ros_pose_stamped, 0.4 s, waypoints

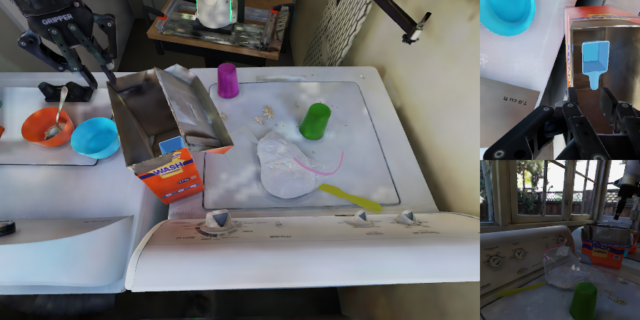R 700 25 269, 12 12 -99, -53 85 4, 30. Camera 943 335 555, -45 -10 -89, -24 97 1
pose: {position: {x: 0.6999, y: 0.0247, z: 0.2687}, orientation: {x: -0.275, y: 0.958, z: 0.041, w: 0.075}}
gripper: {position: 0.0303}

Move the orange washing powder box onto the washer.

pose: {position: {x: 0.7132, y: 0.0191, z: 0.2621}, orientation: {x: -0.328, y: 0.937, z: 0.054, w: 0.103}}
gripper: {position: 0.0296}
